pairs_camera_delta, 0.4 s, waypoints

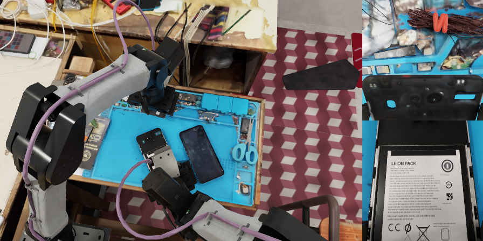R -44 138 771, -28 -28 92, 91 -38 16, 76. L -75 -43 803, -4 28 96, 96 27 -4, 74. Camera 798, 0 -38 -93

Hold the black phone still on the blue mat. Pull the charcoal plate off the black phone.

R: position x=-5 y=-28 z=+1 rotation rx=+3.8 ry=-1.8 rz=+1.8 grip=-14 | L: position x=+14 y=-1 z=-17 rotation rx=-0.4 ry=+4.0 rz=+5.8 grip=-12
